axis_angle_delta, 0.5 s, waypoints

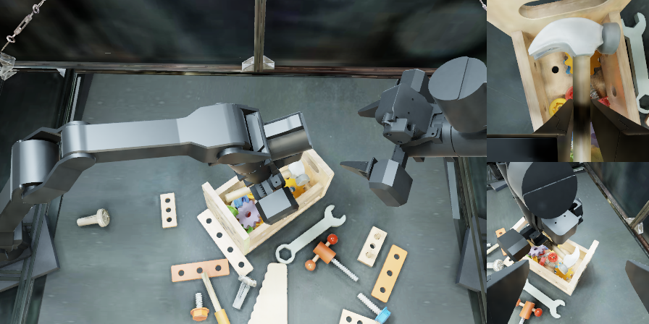R 122 -142 284, 26 69 -67, 94 -34 1, 86. L 120 -17 108, 10 -27 -96, -89 -45 3, 12. Camera -163 12 861, 39 2 -92, 3 -100 -1

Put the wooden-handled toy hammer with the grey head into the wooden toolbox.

right position: 0.0 0.0 0.0
left position: 0.0 -0.1 -4.9; rotation: -0.99 -0.07 0.11 0.2; gripper: 0.0
